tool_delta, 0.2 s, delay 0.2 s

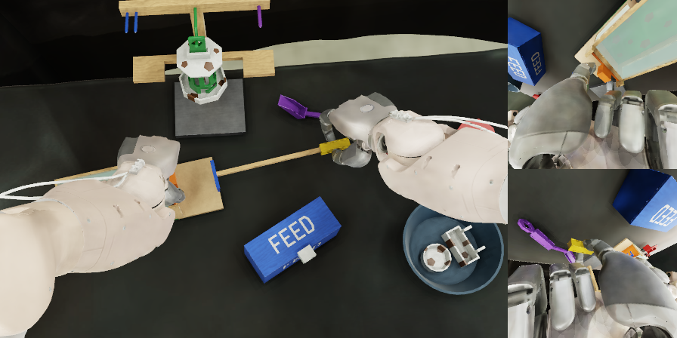R 136 979 372, -18 98 -3, 17 0 -99, 10, tips -40 -88 195, -40 -105 194, -22 -78 97, -3 -80 91, 16 -86 80. L -137 972 312, 3 100 1, -23 0 97, 40, tips -47 73 197, -45 121 197, -25 79 98, -3 80 93, 15 86 83. Camera 1055, 0 95 32, 100 0 0

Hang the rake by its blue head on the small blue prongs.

R500500500500500500490t500500500 L497499448499500502502t500501500i500499500
